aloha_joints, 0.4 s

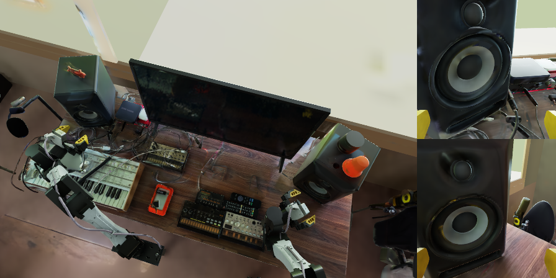R joints 29 90 30 46 76 15, 344 -299 171, 68 -73 -7, -73 -68 0, 93. L joints 65 137 93 25 76 16, 374 731 141, 98 -20 -8, -20 -98 3, 93. Camera 45 42 1258, 39 9 -92, 28 -96 2
[1.131, 2.389, 1.632, 0.435, 1.331, 0.286, 0.99, 0.511, 1.576, 0.517, 0.798, 1.328, 0.255, 0.99]

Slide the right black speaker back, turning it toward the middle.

[1.131, 2.389, 1.632, 0.435, 1.331, 0.286, 1.00, 0.518, 1.575, 0.505, 0.798, 1.344, 0.250, 1.00]
